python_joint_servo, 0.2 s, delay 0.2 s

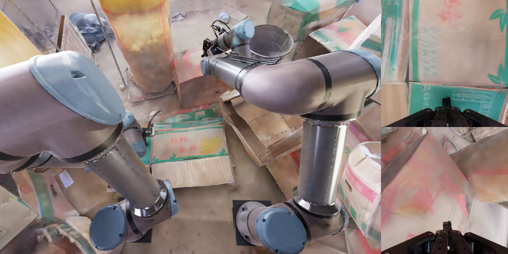R joints -74 -134 -80 -20 111 66, 828 -51 312, 44 49 -75, 51 55 66, 0. L joints -64 -112 -147 -12 90 -70, 358 278 105, 0 0 -100, -99 -12 0, 0. Camera 75 0 941, 43 2 -90, 2 -100 -2
right.servo_j([-1.291, -2.334, -1.389, -0.346, 1.938, 1.153])
right.gripper.move(0.000)
left.servo_j([-1.115, -1.947, -2.563, -0.207, 1.570, -1.223])
left.gripper.move(0.000)

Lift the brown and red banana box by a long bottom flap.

left.servo_j([-1.112, -1.835, -2.555, -0.330, 1.567, -1.220])
